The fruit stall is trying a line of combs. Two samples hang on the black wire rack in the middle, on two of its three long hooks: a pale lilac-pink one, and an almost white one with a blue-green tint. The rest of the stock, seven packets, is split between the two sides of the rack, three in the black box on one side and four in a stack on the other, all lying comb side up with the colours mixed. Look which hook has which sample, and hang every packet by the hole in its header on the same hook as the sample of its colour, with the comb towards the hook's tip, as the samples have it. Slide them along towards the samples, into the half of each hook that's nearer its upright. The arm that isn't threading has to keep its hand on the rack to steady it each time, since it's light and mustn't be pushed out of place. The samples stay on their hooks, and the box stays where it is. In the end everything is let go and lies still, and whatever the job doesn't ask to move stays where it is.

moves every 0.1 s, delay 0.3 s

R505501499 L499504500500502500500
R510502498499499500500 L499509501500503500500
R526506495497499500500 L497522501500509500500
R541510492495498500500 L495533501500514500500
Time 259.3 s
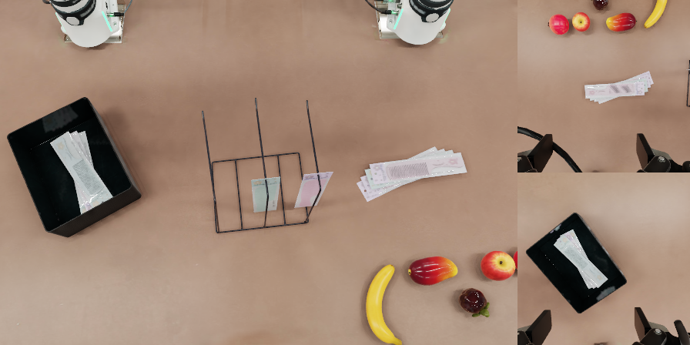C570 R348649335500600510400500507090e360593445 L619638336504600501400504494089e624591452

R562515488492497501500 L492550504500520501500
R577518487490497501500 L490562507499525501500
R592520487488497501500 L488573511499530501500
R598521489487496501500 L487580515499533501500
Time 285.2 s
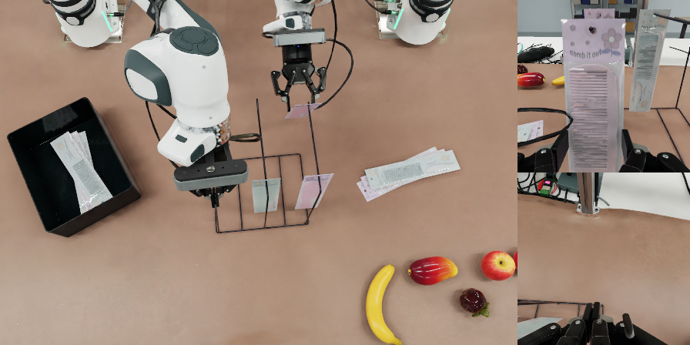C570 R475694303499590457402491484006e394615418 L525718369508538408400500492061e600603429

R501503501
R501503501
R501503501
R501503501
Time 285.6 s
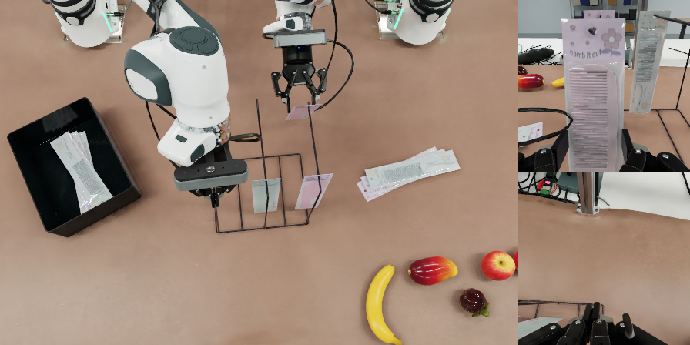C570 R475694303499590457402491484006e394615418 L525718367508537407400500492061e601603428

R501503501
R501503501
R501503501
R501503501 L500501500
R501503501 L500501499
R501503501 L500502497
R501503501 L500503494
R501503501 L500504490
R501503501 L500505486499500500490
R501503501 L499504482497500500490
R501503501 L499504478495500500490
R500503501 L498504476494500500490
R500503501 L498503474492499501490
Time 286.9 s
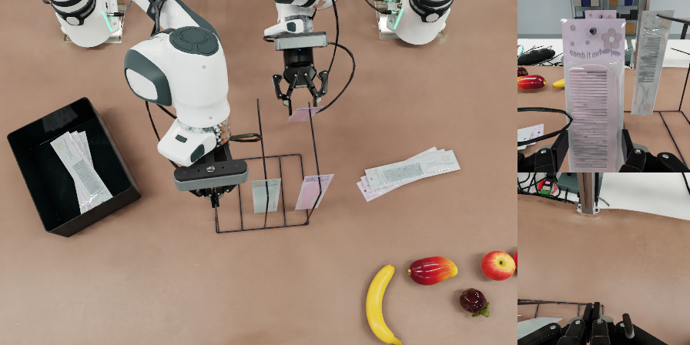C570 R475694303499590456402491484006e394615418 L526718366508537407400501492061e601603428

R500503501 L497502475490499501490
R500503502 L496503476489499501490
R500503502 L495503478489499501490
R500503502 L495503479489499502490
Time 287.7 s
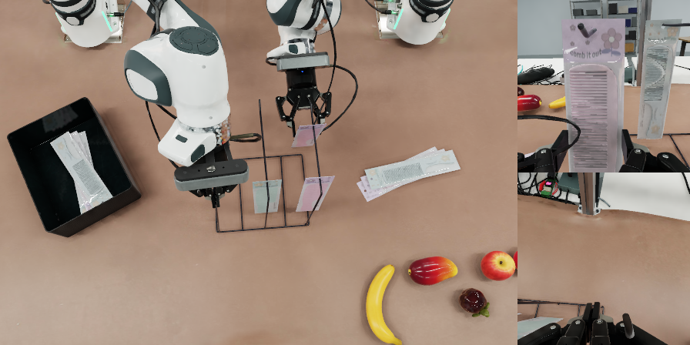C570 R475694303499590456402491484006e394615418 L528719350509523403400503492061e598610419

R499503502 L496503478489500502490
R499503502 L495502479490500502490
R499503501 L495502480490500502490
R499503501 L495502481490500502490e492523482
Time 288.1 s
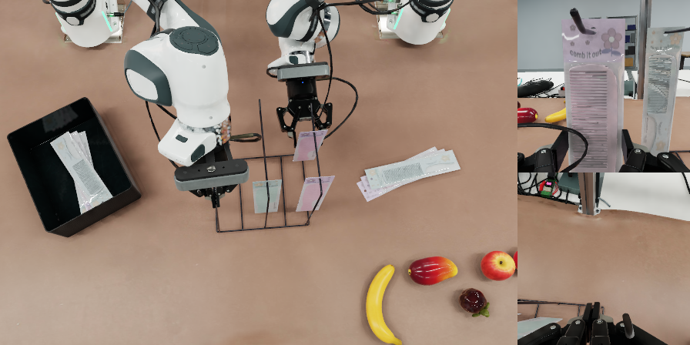C570 R475694303499590456402491484006e394615418 L529719344508514401400503492061e597614414

R499503501 L495502481491500502490e495523482
R499503501 L496502480492500502490
R499503502 L496502478495500503490
R499503502 L496502477497500502490
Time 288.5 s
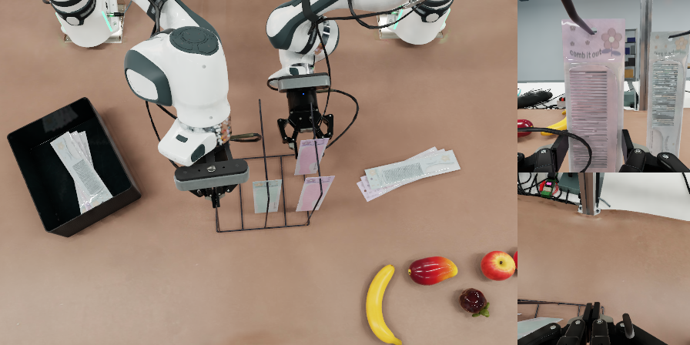C570 R475694303499590456402491483006e394615418 L529719336508505400400503492061e595619410

R499503501 L497502477
R499503501 L497502477
R499503502 L497502476e509512487
R499503502 L497502476e510512486
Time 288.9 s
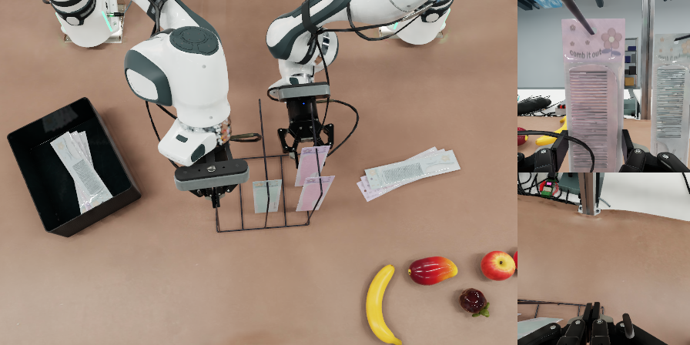C570 R475694303499590456402491483006e394615418 L529719330509501400400501491061e595622407

R499503502 L497502477
R499503502 L497502479
R499503502 L495503485
R499503502 L494503490
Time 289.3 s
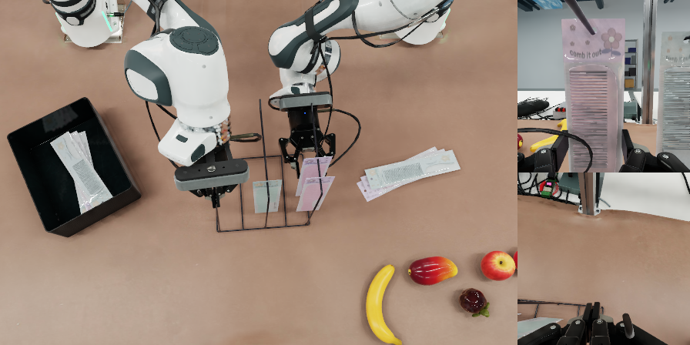C570 R475694303499590456402491483006e394615418 L530718323509500400400501491061e597624405

R499503501 L493503495
R499503501 L493503498
R499503501 L493503500
R499503501 L493503500
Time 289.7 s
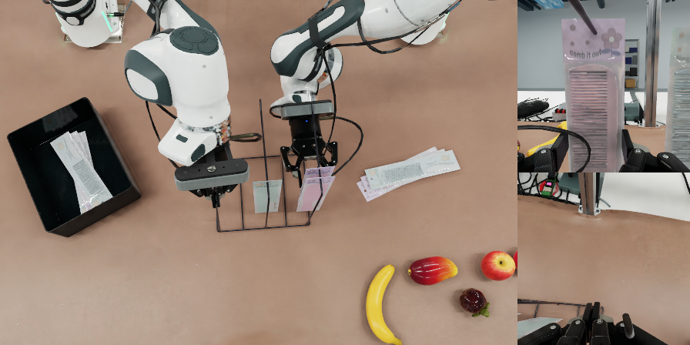C570 R475694303500590456402491483006e394615418 L531718318510500400400501490061e599625404

R499503501 L494503500
R499503501 L496503501
R499503501 L497503502
R499503501 L497503502
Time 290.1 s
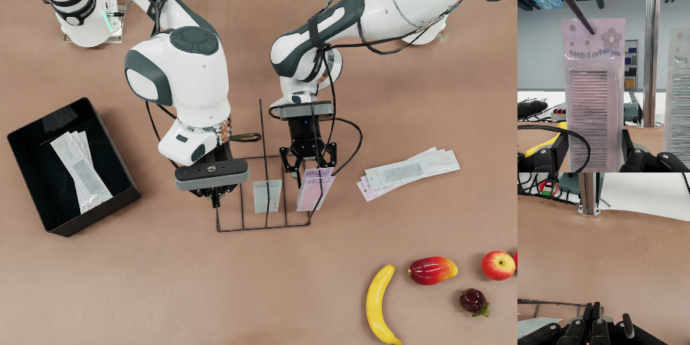C570 R475694303500590456402491483006e394615418 L530718318509500400400501491061e599625403

R499503501 L497503503
R499503501 L497503502
R499503501 L498503502
R499503501 L498502502
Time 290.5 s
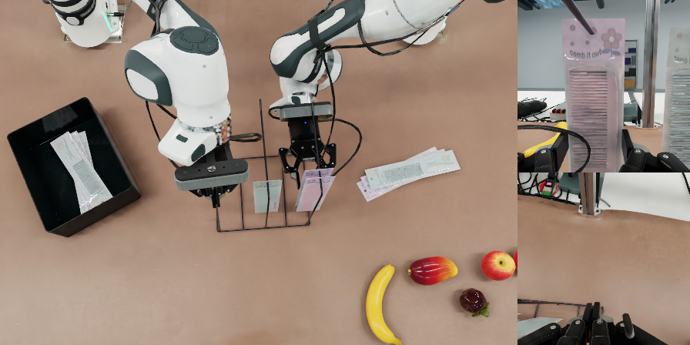C570 R475694303500590456402491483006e394615418 L530718318509500400400500491061e599626403

R499503501 L498501501
R499503501 L498500501
R499503501
R499503501
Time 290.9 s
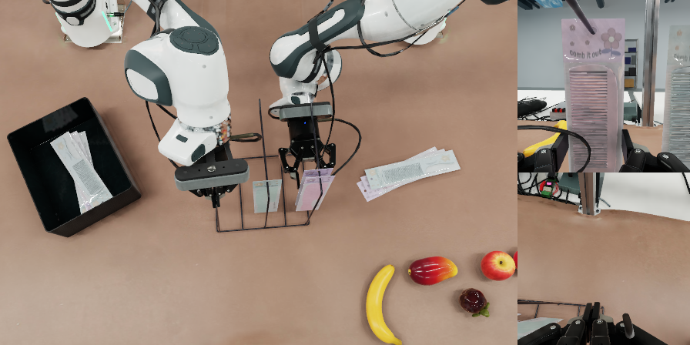C570 R475694303499590456402491483006e394615418 L530719318509501400400500491061e599626402

R499503501
R499503501
R499503501
R499503501
R499503501
R499503501
R500503502
R500503502
R500503502
R500503502 L500500500500500500529
R500503502 L500500501500500500529
R500503502 L499500501500500500529
R500503502 L503501501500499502518
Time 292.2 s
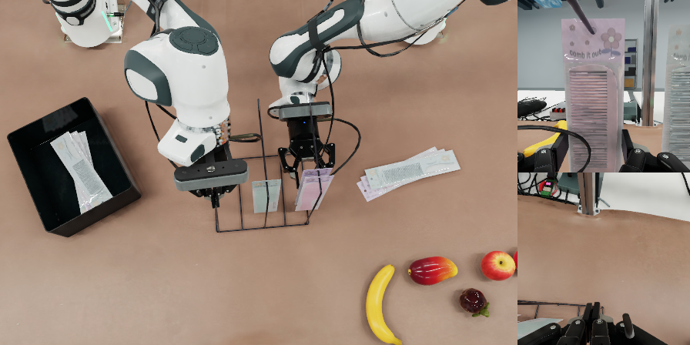C570 R475694303499590456402491484006e394615418 L529719318509501400400501491061e599626402

R500503502 L508501503500498502506
R500503502 L511501506500498502500
R500503502 L513501521501497501500e506495501
R500503502 L515500535503497499500e506490505
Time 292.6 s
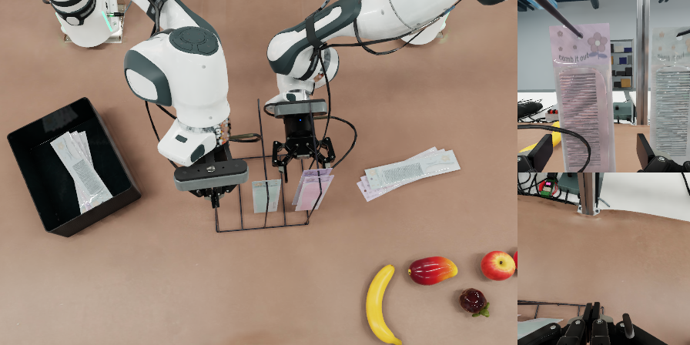C570 R475694303499590456402491484006e394615418 L526719320506500400400502494089e598626403

R500503502 L525498552508497493500
R500503502 L536496561513497488500
R500503502 L551490557519498482500
R500503502 L562483550522500479500
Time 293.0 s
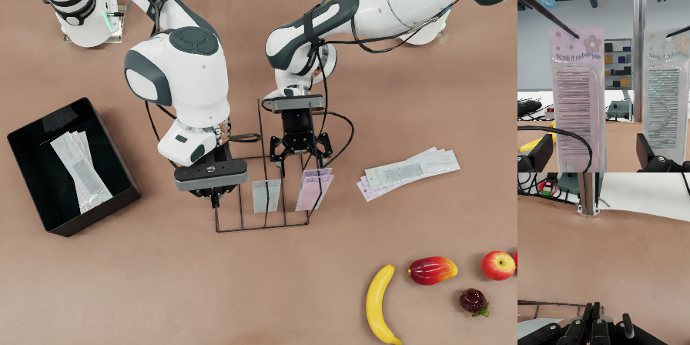C570 R475694303499590456402491484006e394615418 L524720327506503400400504494089e599625404

R500503502 L569480538524503478500
R500503502 L575480529524504478500
R500503502 L578483522522505479500
R500503502 L578487519520505480500
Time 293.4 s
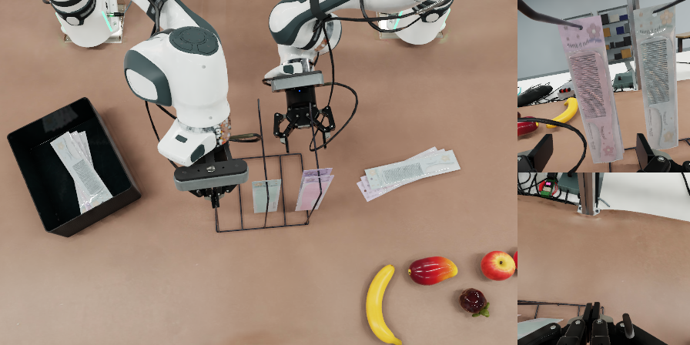C570 R475694303499590456402491484006e394615418 L530720343507525403403524499089e605614412

R500503502 L577490516519505482500
R500503502 L575492515519505482500
R500503502 L575492512519505483500
R500503502 L574492509519505484500
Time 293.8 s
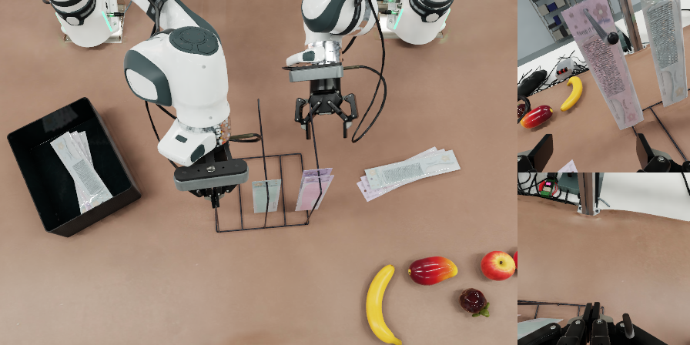C570 R475694303499590456402491484006e394615418 L543718348503549413410540519089e613598434

R500503502 L570494505518505487500e484496560
R500503502 L566496502518504490500
R500503502 L559501501517503493500
R500503502 L552504502516503495500
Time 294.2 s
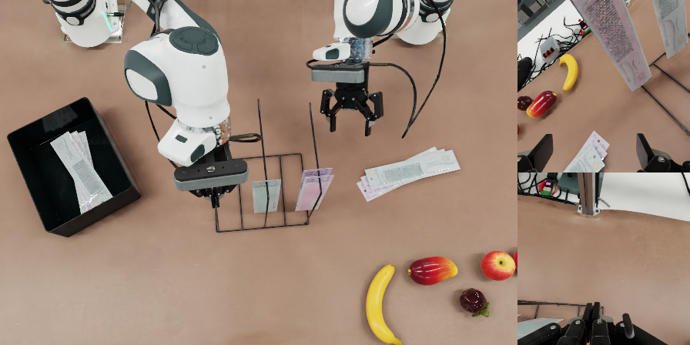C570 R475694303499590456402491484006e394615418 L558717350503567426423549541089e610592455

R500503502 L546505502515502496500
R500503502 L542505503514502497500
R500503502 L539506503513502498500
R500503502 L535507505512502499500
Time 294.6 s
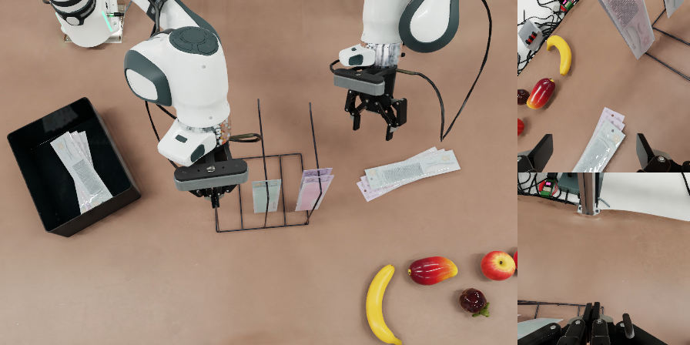C570 R475694303499590456402491484006e394615418 L570719349504579439434548558089e611591459

R500503502 L532510505513503500500
R500503502 L530512504514503500500
R500503502 L532516503515504500500
R500503502 L534518502516504499500
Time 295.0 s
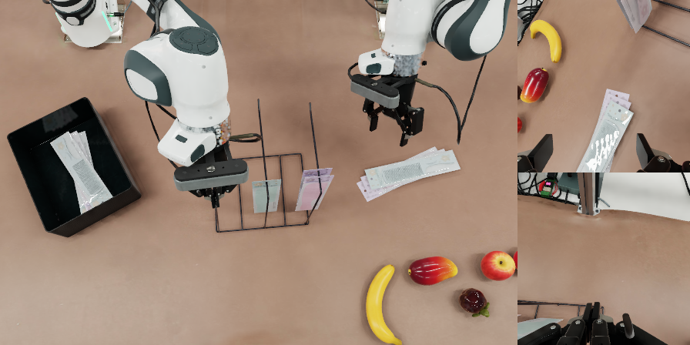C570 R475694303499590456402491484006e394615418 L578719349504585448441544568089e614591458

R500503502 L536523501518505499500
R500503502 L536525499519506499500
R500503502 L537530495520508499500
R500503502 L537535491521509499500
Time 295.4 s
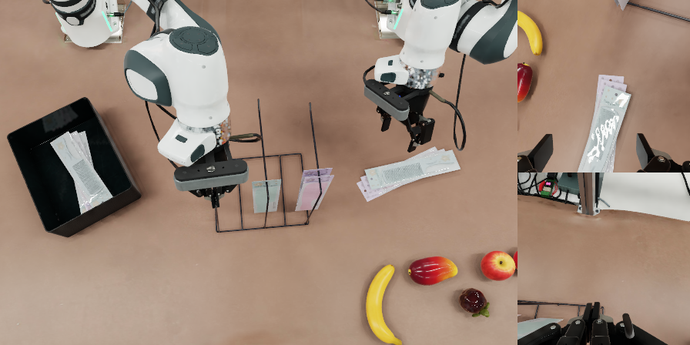C570 R475694303499590456402491484006e394615418 L587724349501593463453533582089e619591454

R500503502 L535544489521509499500
R500503502 L533552487521509500500
R500503502 L526556488518506501500
R500503502 L523557488515503502500
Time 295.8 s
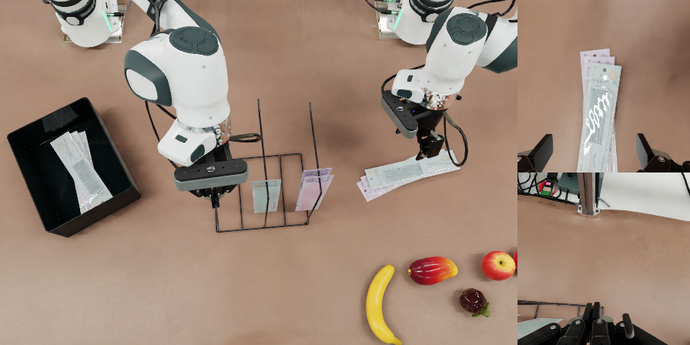C570 R475694303499590456402491484006e394615418 L597733348501598482469518593089e620593444

R500503502 L518550491510498502500
R500503502 L515543493507496501500
R500503502 L513529495504494501500
R500503502 L512517495501494500500
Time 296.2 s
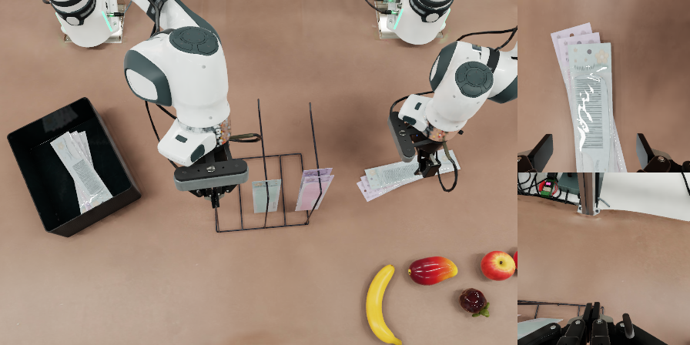C570 R475694303499590456402491484006e394615418 L601747346501600496481505598089e621598430

R500503502 L513506495499493500500
R500503502 L515500495499493500500
R500503502 L515497496499493500500
R500503502 L515496496499493500500
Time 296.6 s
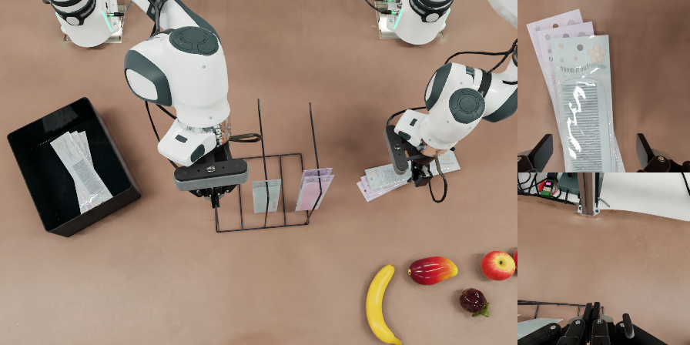C570 R475694303499590456402491484006e394615418 L601758346500600502483498599089e622604419

R500503502 L515497497499493500500
R500503502 L515497498499493500500
R500503502 L513497498499493500500
R500503502 L509497499499494500500
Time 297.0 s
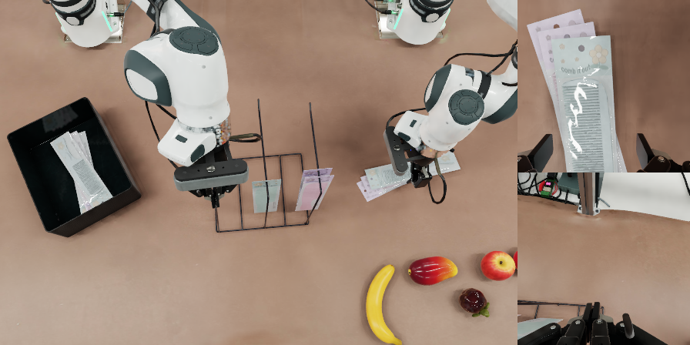C570 R475694303499590456402491484006e394615418 L601758345500600501483499599089e622604419

R500503502 L503497501499495500500
R500503502 L498497502
R500503502 L497497503
R500503502 L497497504
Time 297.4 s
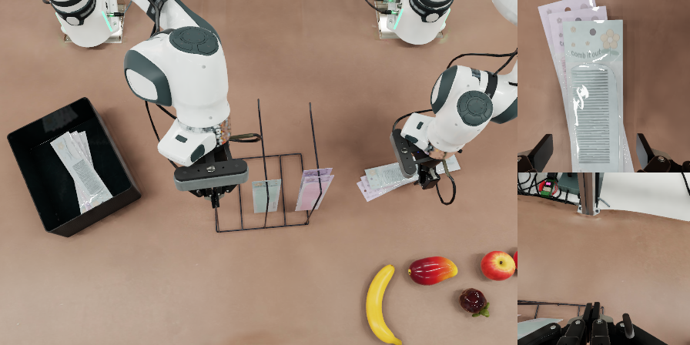C570 R475694303499590456402491484006e394615418 L605758344500600500478500598089e623604419

R500503502 L497497504
R500503502 L497498504
R500503502 L498498504
R500503502 L499498504
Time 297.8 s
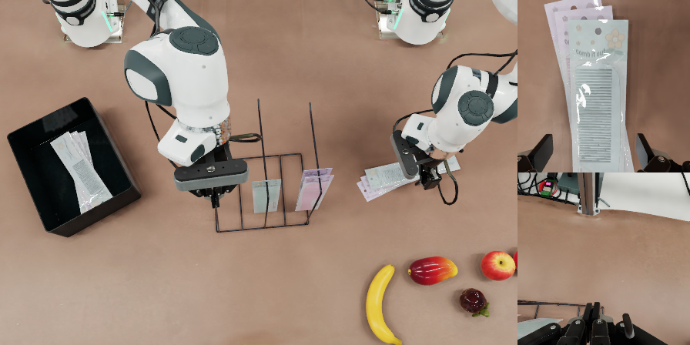C570 R475694303499590456402491484006e394615418 L605758344500600500476500597089e623604419

R500503502 L500499502
R500503502
R500503502
R500503502
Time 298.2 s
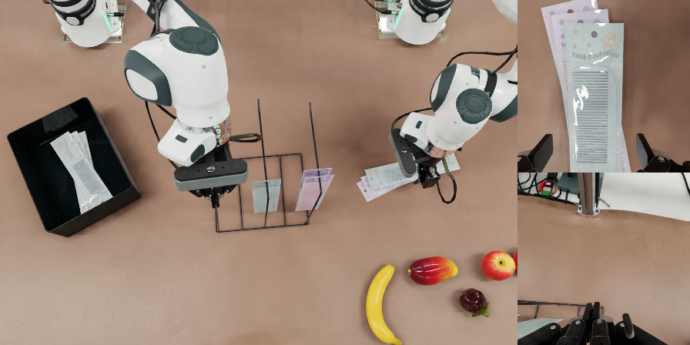C570 R475694303499590456402491484006e394615418 L604758344500600500477500597089e623604419

R500503502
R500503502 L500503499
R500503502 L500504500
R500503502 L501506500
R500503502 L501507499500501500500
R500503502 L501508499
R500503502 L501510498
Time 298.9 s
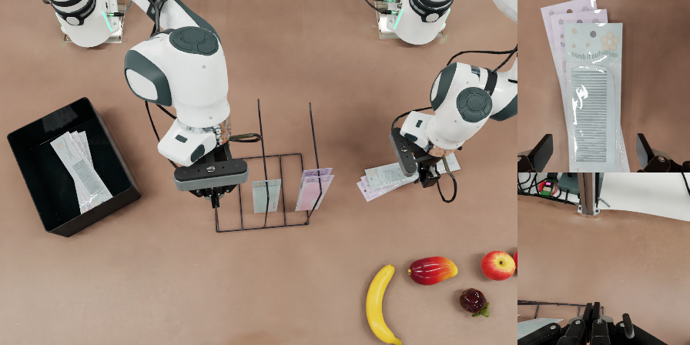C570 R475694303499590456402491484006e394615418 L604757345500600500477500597089e623604420

R500503502 L501509498
R500503502 L501509498
R500503502 L501509497
R500503502 L501508497
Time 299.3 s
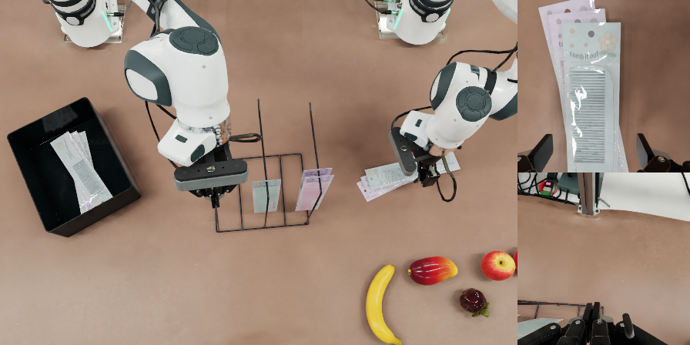C570 R475694303499590456402491484006e394615418 L604758345500600500477500597089e623604420

R500503502 L501508497
R500503502 L501508497
R500503502 L501508497
R500503502 L502507496
R500503502 L502504495
R500503502 L501501495
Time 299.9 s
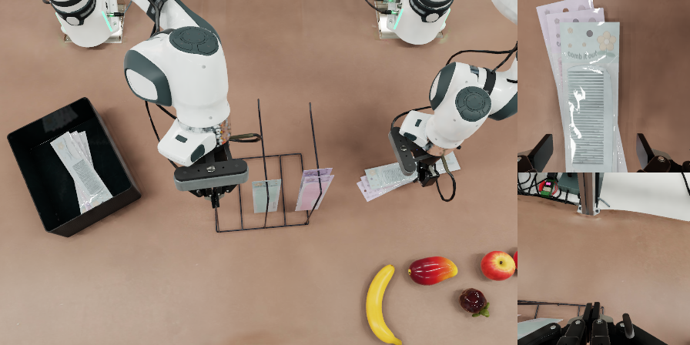C570 R475694303499590456402491484006e394615418 L604759346499600500477500597089e623604419

R500503502 L501499495
R500503502 L500498496
R500503502
R500503502
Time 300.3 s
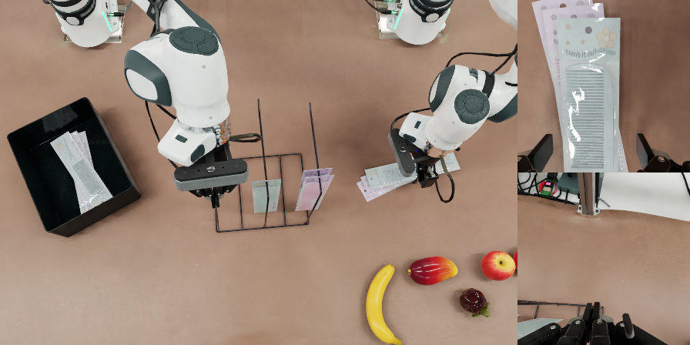C570 R475694303499590456402491484006e394615418 L605760345500600500477500597089e623605418

R500503502 L501500502
R500503502 L501500502
R500503502 L501500502
R500503502 L501500502
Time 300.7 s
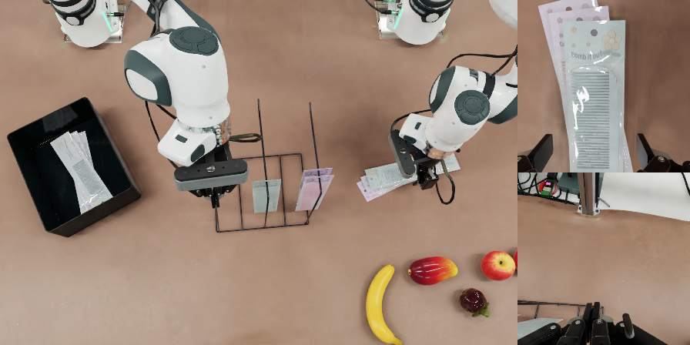C570 R475694303499590456402491484006e394615418 L605760344500600499478501598089e623605418

R500503502
R500503502
R500503502
R500503502
R500503502
R500503502 L500499500500500500463
